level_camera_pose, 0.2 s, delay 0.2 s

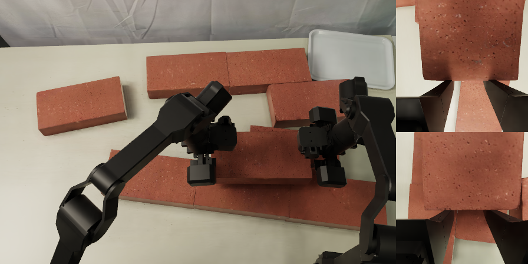R 275 858 321, -26 97 0, 1 0 100, 45. L 25 857 323, 26 97 0, 0 0 -100, 44. Camera 975, 0 91 41, 100 0 0
R569715330474597500501500600045 L506714331526597500500500400044

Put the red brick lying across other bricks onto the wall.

R561710328473596502504499600045 L501709330527596499496500400045
